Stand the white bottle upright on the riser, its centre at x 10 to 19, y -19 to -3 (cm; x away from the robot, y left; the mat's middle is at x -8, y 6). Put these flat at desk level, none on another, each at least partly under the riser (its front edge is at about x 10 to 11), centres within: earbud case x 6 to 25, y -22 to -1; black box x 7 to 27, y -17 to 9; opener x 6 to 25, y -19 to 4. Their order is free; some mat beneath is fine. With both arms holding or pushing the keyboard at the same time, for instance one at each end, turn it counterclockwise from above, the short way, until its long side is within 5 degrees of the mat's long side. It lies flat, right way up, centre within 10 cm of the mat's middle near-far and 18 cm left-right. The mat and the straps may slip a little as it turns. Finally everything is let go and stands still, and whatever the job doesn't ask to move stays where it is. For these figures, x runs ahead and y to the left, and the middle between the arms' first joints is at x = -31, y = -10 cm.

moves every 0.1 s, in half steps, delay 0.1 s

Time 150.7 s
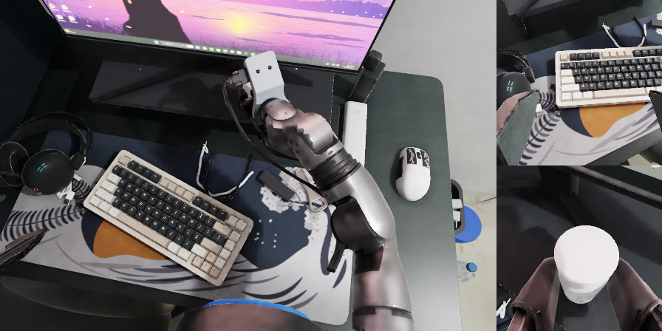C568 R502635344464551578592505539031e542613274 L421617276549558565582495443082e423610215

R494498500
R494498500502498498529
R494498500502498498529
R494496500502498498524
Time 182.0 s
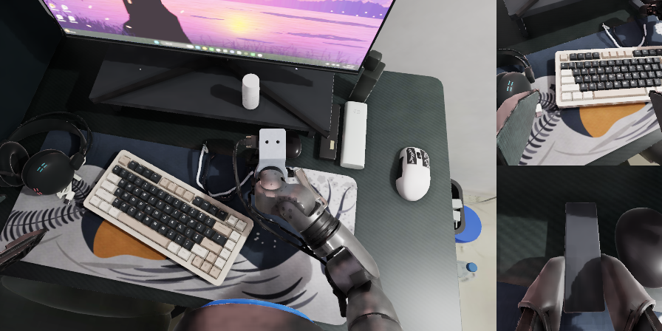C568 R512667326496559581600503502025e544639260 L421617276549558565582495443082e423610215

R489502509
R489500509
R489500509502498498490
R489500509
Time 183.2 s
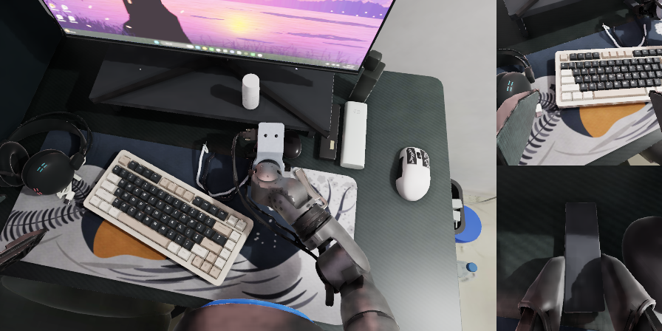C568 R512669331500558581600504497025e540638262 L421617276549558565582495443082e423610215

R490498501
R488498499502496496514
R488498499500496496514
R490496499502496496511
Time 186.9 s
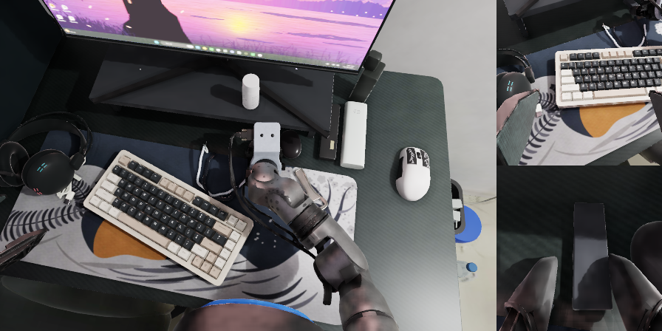C568 R510668331500557582600502499037e540637262 L421617276549558565582495443082e423610215

R495432446498494504506
R513470459496488504506
R524496469494488502500
R522500471494486502500
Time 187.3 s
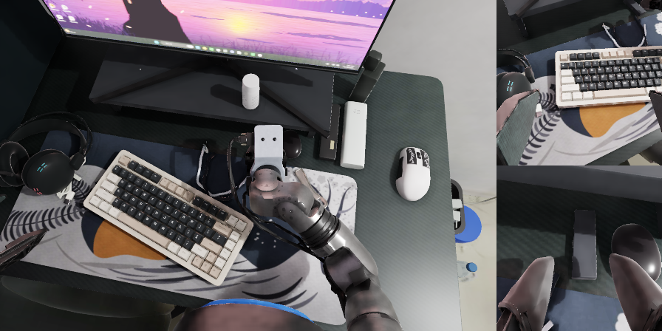C568 R511658323497557582600502503042e544638261 L421617276549558565582495443082e423610215

R520502473494486502500
R522502473496486504500
R515502477496488504500
R515502477496488504506
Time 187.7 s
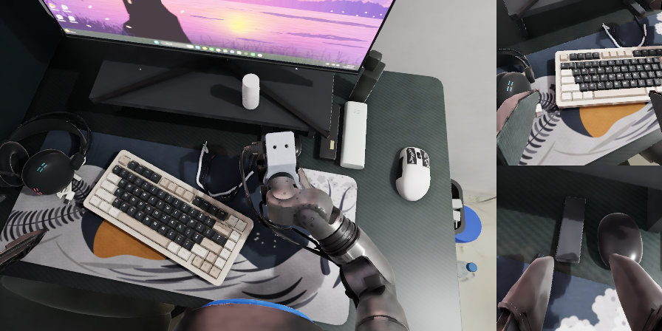C568 R515658319491558581599501510042e551639258 L421617276549558565582495443082e423610215

R519502477496486502506
R524504473496486502500
R524502473496486504500e532504476
R522500473494486504500
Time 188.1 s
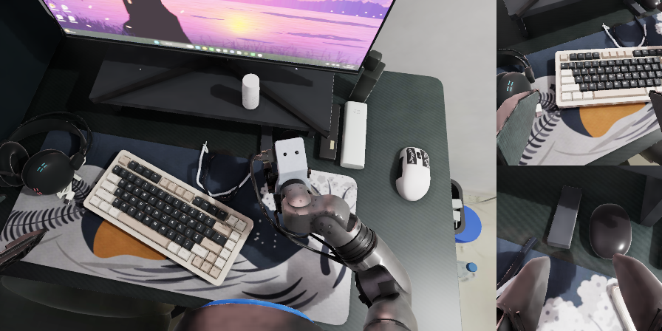C568 R518658316484559579598501519047e557639255 L421617276549558565582495443082e423610215

R526500474496488502500
R521500479496490502500
R519502477496488502507
R522502475496488502507
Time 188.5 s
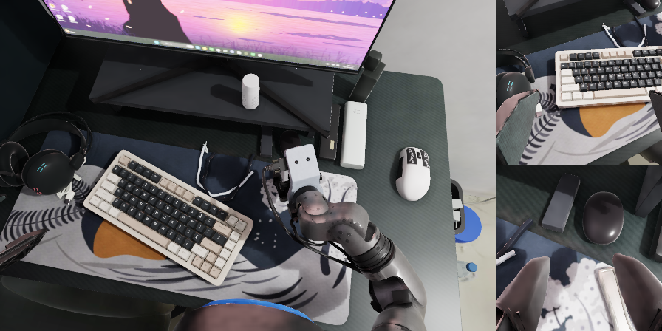C568 R522658312478560577596502526049e562638252 L421617276549558565582495443082e423610215

R528502474496488502500
R524500473496488502500
R524500475496488502500
R522502475496488502500
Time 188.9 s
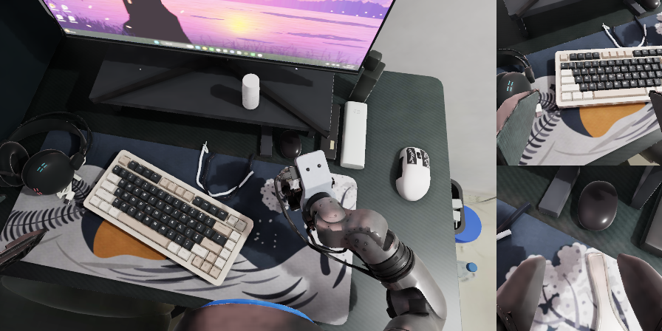C568 R526658308472561574594501534054e567636248 L421617276549558565582495443082e423610215

R523502477496490502500
R517500485496494502500
R517500489498496502506
R519502487496496502506
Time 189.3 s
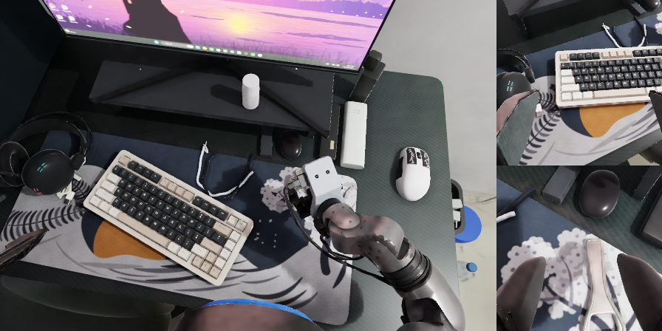C568 R528658304467562571592503540055e571634245 L421617276549558565582495443082e423610215

R523502485498496500500
R521498489498496500500
R519498489498496500500
R519500491498496500500
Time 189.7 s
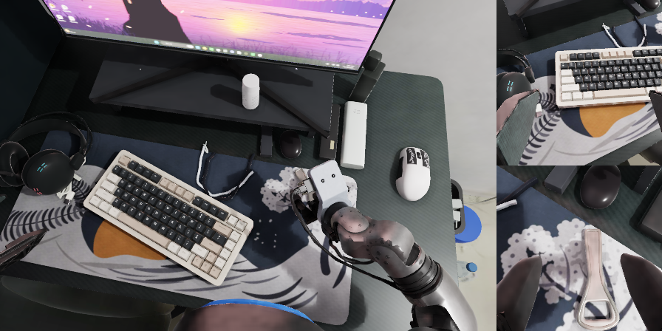C568 R530658302464563569590504544059e574632242 L421617276549558565582495443082e423610215

R519502491
R516500493500498500500
R516500493
R518500493500500500500
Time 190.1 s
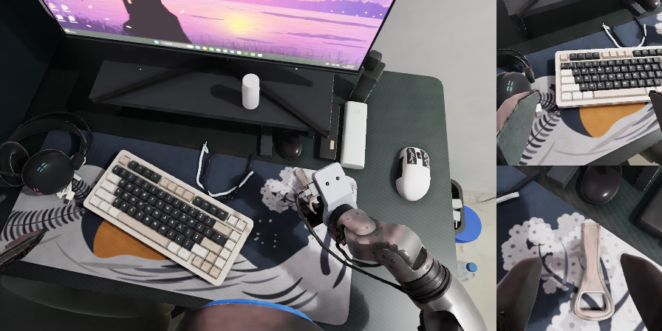C568 R531658300461563567588504547059e576631240 L421617276549558565582495443082e423610215

R516500493498500500500
R516500493498498500500
R516500493
R518500493500500500500
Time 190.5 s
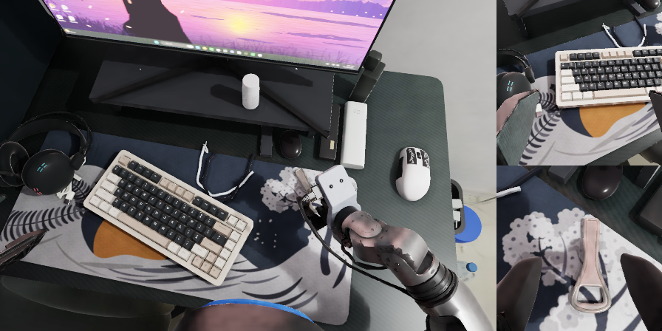C568 R533658299460564566587504550059e577629239 L421617276549558565582495443082e423610215

R518500493500500500500
R518500495500500500500
R516498495498498500500
R516498497
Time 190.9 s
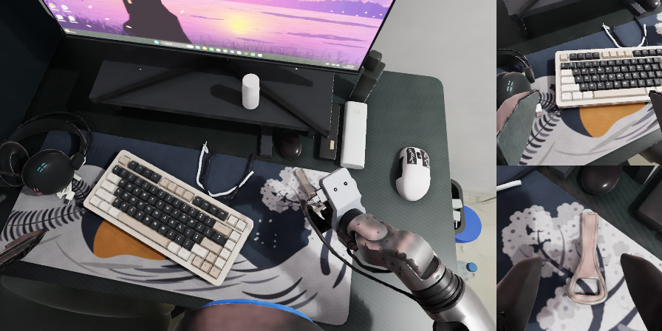C568 R534658298458564565586504552059e578628237 L421617276549558565582495443082e423610215

R514500497
R512502499
R512502501
R512502501
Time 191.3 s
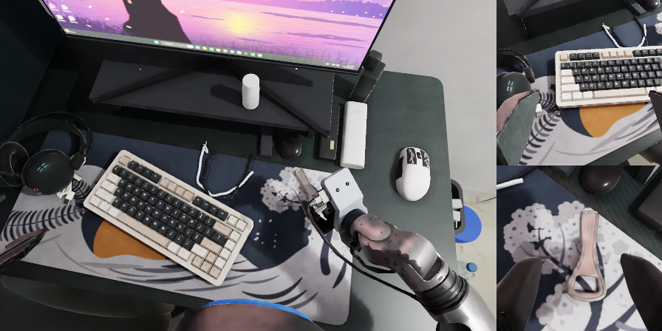C568 R534658298457564564585504553059e579627236 L421617276549558565582495443082e423610215

R512502501
R512500501
R512502499
R512502499
R512502499
R512502501
R510500501
R512502501
R512502499
R510502499
R512502501
R512502501
R510502501
R512500501
R512502499
R510502499
R510500501
R510500501
R510500499
R512502501
R512502501
R516512495498506498500
R521522491496508498500
R523530489496508498500
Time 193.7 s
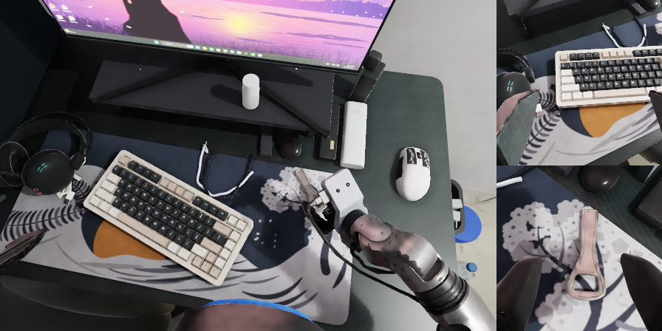C568 R535659297458564564585504552059e579627236 L421617276549558565582495443082e423610215

R521530491496508498500
R521532489496508498500
R521534489496508498500
R519528489496508498500
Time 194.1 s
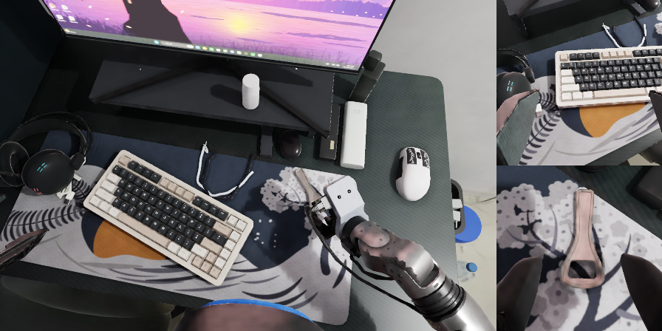C568 R537663295461566564587504549059e579629233 L421617276549558565582495443082e423610215

R516528493498506500500
R512532493
R512536495
R510526495
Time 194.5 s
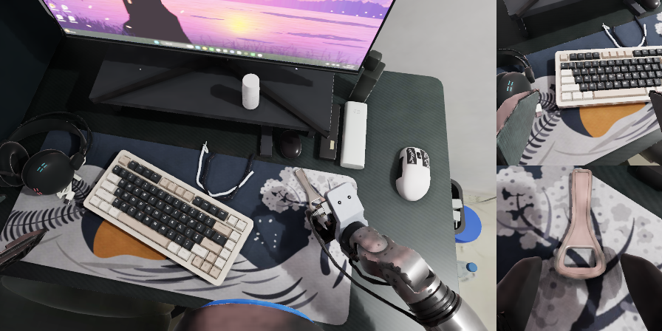C568 R538668294462566565588504547059e578630231 L421617276549558565582495443082e423610215

R512516495
R510514493494502498500
R511512491494502498460
R513514491494504498460
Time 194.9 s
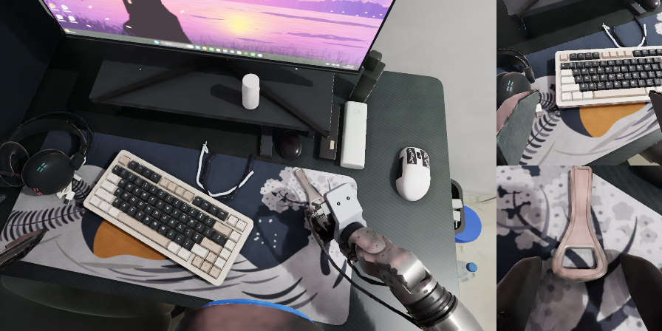C568 R538669295461565566588504548052e578631230 L421617276549558565582495443082e423610215

R513512491494504498460
R513512491494504498463
R513514491494504498463
R513514491494504498463
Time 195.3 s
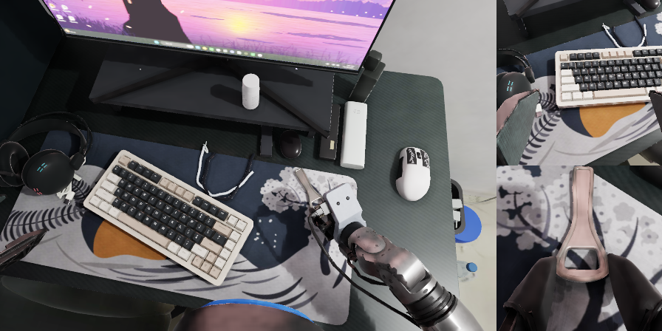C568 R538669295461564566588504548037e578630231 L421617276549558565582495443082e423610215

R506470496494502498490
R500426502494502498490
R496432500
R498468494e500498508
R508500493494504500490e498506496
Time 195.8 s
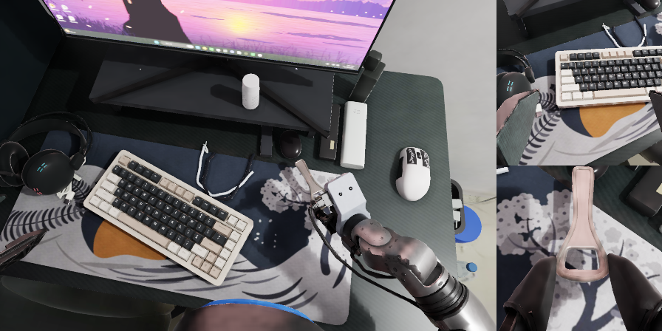C568 R537660296462566565588503548037e579628234 L421617276549558565582495443082e423610215

R510500499
R510502499
R508500500
R508500500
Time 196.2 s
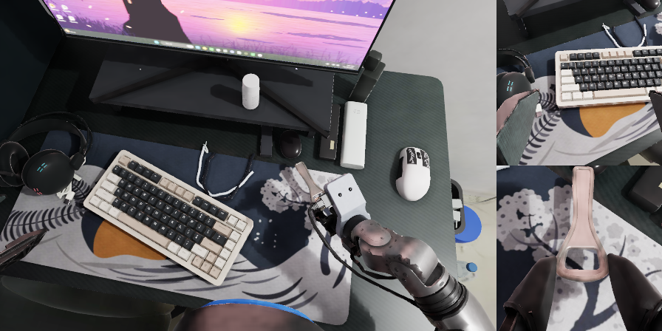C568 R537660295463567564588503548037e578629234 L421617276549558565582495443082e423610215

R508500500
R508500500
R508500498
R506502498
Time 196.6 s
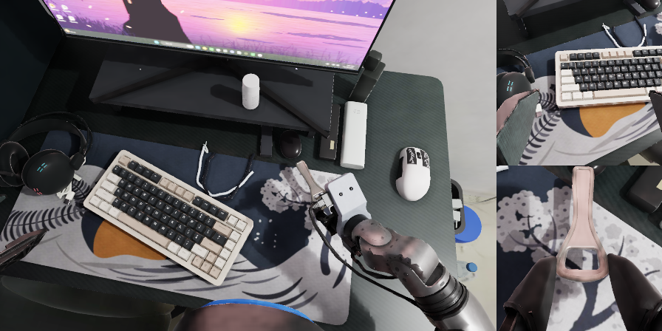C568 R537660296463567565588503547037e578629234 L421617276549558565582495443082e423610215

R504502498
hold
hold
hold
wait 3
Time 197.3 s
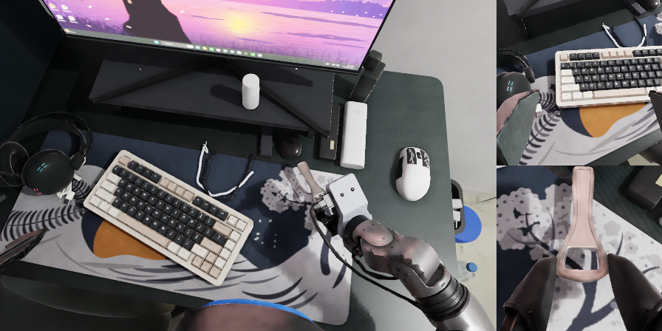C568 R538660295463567565588504547037e578629234 L421617276549558565582495443082e423610215

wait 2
R490500507
R479500513500504500490
R471504514
R467510508496502500490
R469510510498504500490
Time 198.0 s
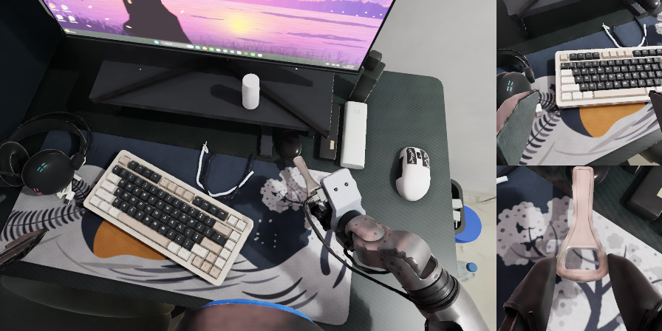C568 R535659298465566566590503544037e576631238 L421617276549558565582495443082e423610215

R467508510
R469508512498502498490
R469506512496502498490
R476506507
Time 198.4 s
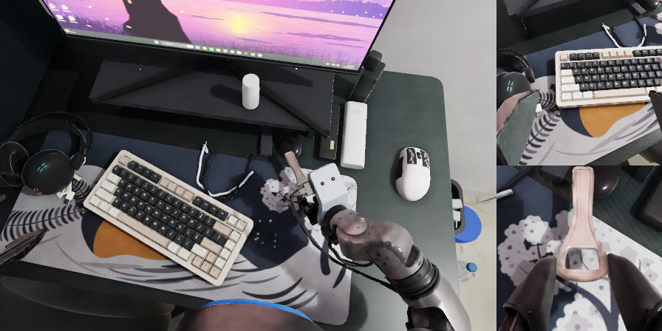C568 R530660301467566568591503542037e572634242 L421617276549558565582495443082e423610215

R476506507498502500490
R471506510
R465504514500502500490
R467502516
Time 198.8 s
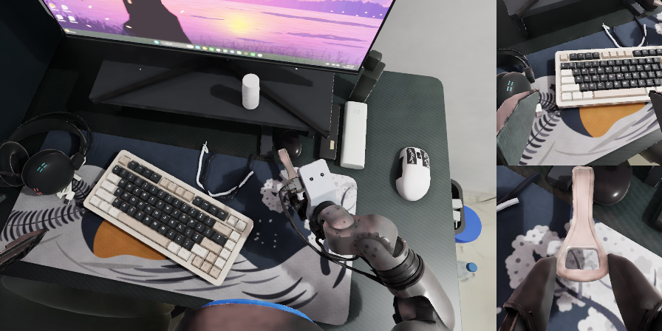C568 R526661303468566568592504539037e568637246 L421617276549558565582495443082e423610215

R467504514498502498490
R465504512498502498490
R465504512
R465502514500500500490
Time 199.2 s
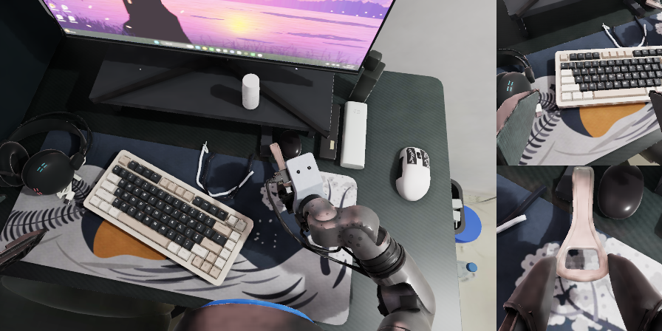C568 R521661306471567568593504536037e563638250 L421617276549558565582495443082e423610215

R473502510
R471500510502502500490
R469498514
R463496518502502498490
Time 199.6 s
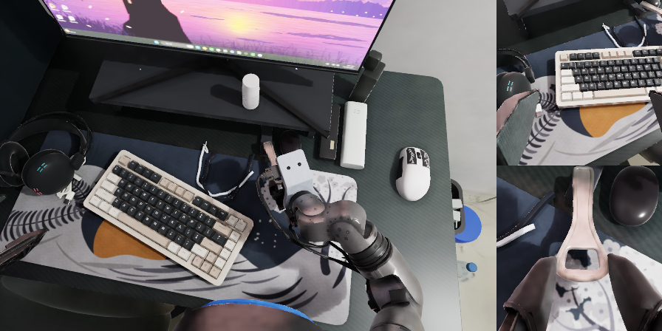C568 R517662308471567568594505535037e559639253 L421617276549558565582495443082e423610215

R467498518
R465500516502502498490
R465500516
R463498518502502498490
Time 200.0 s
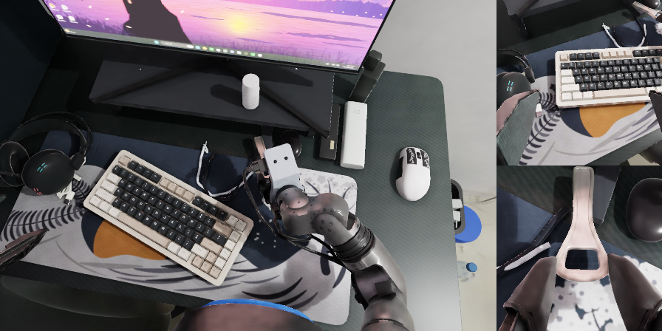C568 R512663311473568569595505532037e554639256 L421617276549558565582495443082e423610215

R465496518
R473496512502500498490
R471496510502500498490e469500510
R465496514e463500512
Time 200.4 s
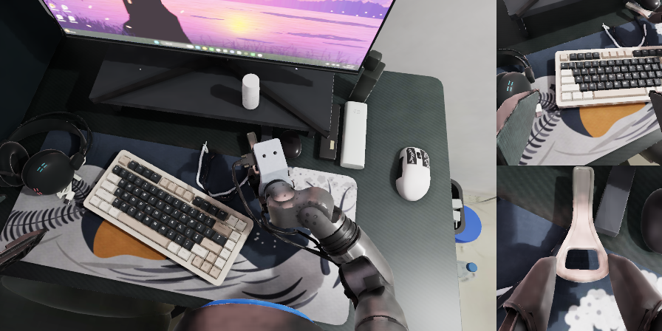C568 R508663313475568569595505530037e550639258 L421617276549558565582495443082e423610215

R461494518504502498490
R465494520
R467494520504502498490
R463494518504500498490
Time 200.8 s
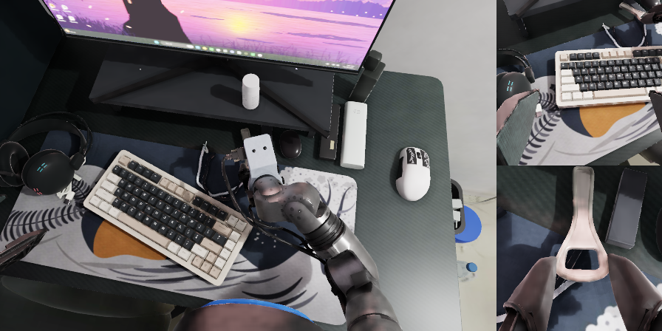C568 R504664317478568570597504526037e544639260 L421617276549558565582495443082e423610215

R459496518504500498490
R459494516
R467494512504498498490
R475496514
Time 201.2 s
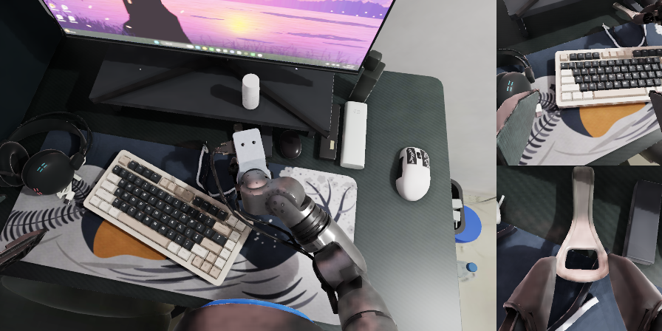C568 R499665320480568570597504523037e539637262 L421617276549558565582495443082e423610215

R477498517
R475500518504496498490
R475500516504496498490
R475498514504496498490
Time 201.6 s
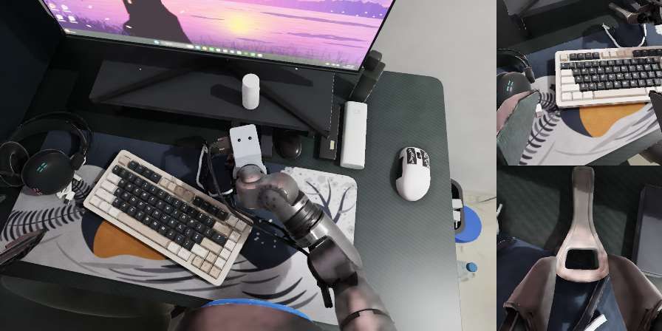C568 R498666322481569570598504522037e536636264 L421617276549558565582495443082e423610215

R477496513506496498490
R477494513506494498490
R477494513506494498490
R477492511506494498490
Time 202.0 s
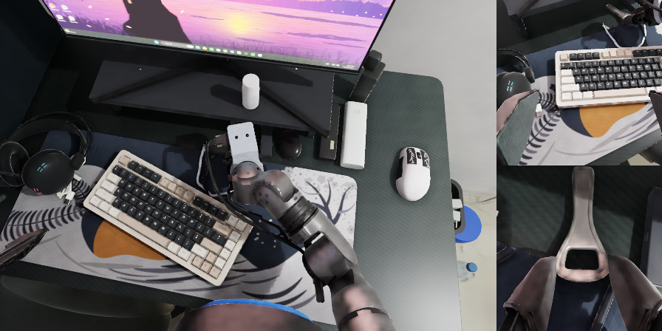C568 R496668325482569571598504521037e534634264 L421617276549558565582495443082e423610215

R477492509504494498490
R479492509504494498490
R480494507504494496490
R480494507504494496490
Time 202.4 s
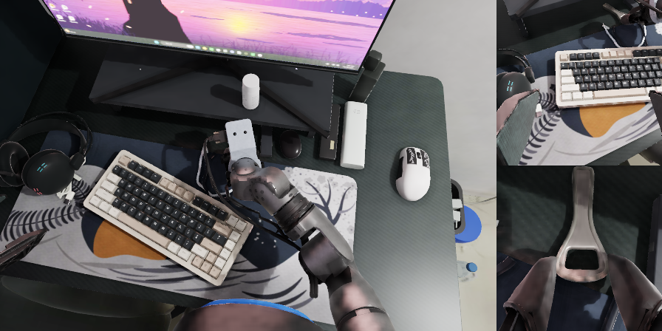C568 R495669327482568571598505520037e533633265 L421617276549558565582495443082e423610215

R480496505504494496490
R482496505504494498490
R482498505504494498490
R482498505502492496490
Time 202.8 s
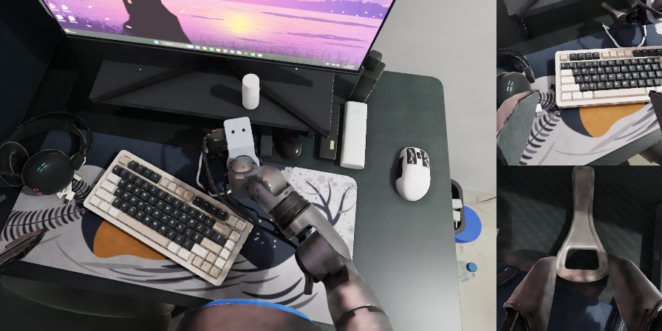C568 R495669328482567572598505520037e531632266 L421617276549558565582495443082e423610215

R482500505502492496490
R482500503502494496490
R482500501502494496490
R484498497502494496490
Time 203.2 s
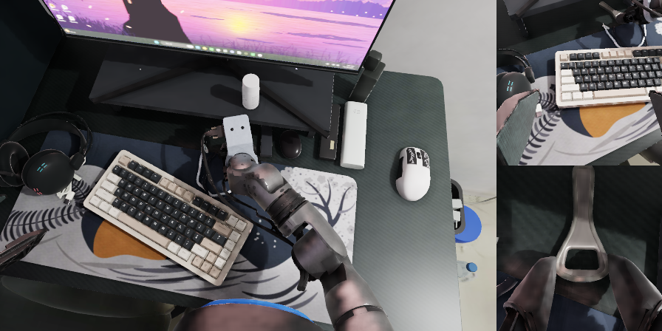C568 R494669330482567572598505519037e530630266 L421617276549558565582495443082e423610215

R486498495502492496490
R486498495502492494519
R484498493500492496519
R486496495500492496516
